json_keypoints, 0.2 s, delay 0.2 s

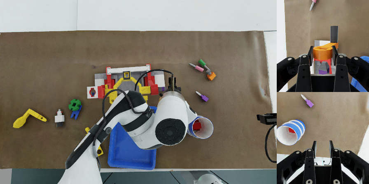R 429 -454 307, -1 0 -100, 9 -100 0, 32. L 553 -148 200, 43 -23 -88, -90 -6 -43, 40. Camera 459 2 858, 12 0 -99, -1 -100 0
{"right": {"points": [429.7, -454.4, 427.4, 426.7, -428.3, 307.4, 431.4, -480.5, 307.4]}, "left": {"points": [502.1, -120.8, 305.6, 526.3, -149.6, 187.7, 580.4, -146.1, 213.2]}}

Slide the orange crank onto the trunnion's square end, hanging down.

{"right": {"points": [429.8, -454.5, 427.3, 426.6, -428.2, 307.3, 431.4, -480.5, 307.3]}, "left": {"points": [499.5, -117.5, 306.7, 541.0, -145.5, 197.2, 559.5, -144.4, 205.8]}}
